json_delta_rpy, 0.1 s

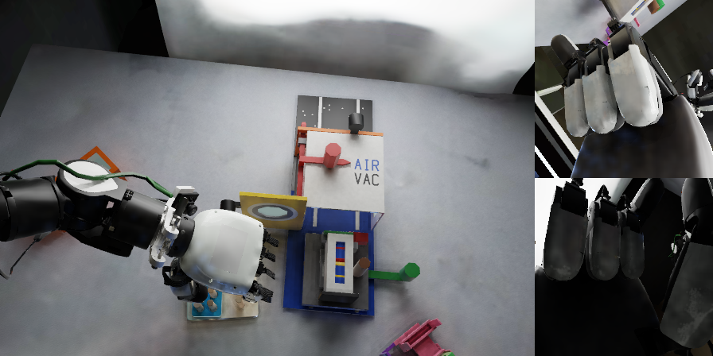R 376 -254 264, -9 66 -74, -83 -46 -32, 18, tips 46 93 66, 49 49 71, 28 75 5, 41 72 -10, 52 72 -28. L 263 101 91, -61 -12 -78, 15 -99 4, 47, tips 34 -107 75, 36 -34 78, 22 -73 10, 36 -72 -4, 50 -71 -18. Camera 163 20 731, 40 9 -91, 21 -98 0

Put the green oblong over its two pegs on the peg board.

{"right": {"position": {"x": 4.0, "y": -12.7, "z": -4.1}, "rotation": {"roll": -0.2, "pitch": 2.1, "yaw": -2.1}, "grip": 0.25}, "left": {"position": {"x": -1.3, "y": -21.7, "z": 8.0}, "rotation": {"roll": -0.8, "pitch": -1.4, "yaw": -3.8}, "grip": 0.37, "thumb": {"thumb_x": 0.2, "thumb_y": 1.4, "thumb_z": -0.3}, "index": {"index_x": 0.2, "index_y": -1.5, "index_z": -0.4}}}
